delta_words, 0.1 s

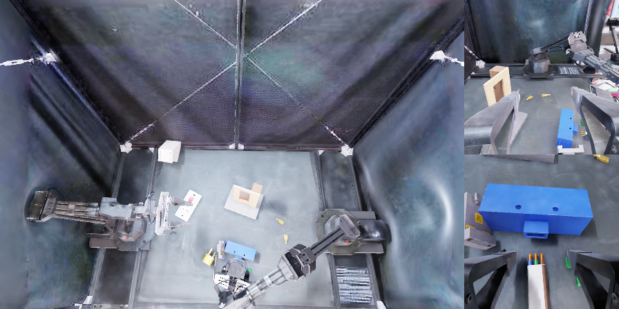R 31 1227 60, 23 69 69, 96 -6 -27, 58. L -151 942 224, 100 -2 -2, -2 -5 -100, 59. Camera 1251, 0 90 44, 100 -1 0

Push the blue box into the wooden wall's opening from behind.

R left 6 up 22 away 3 cw 1 tipleft 3 L right 0
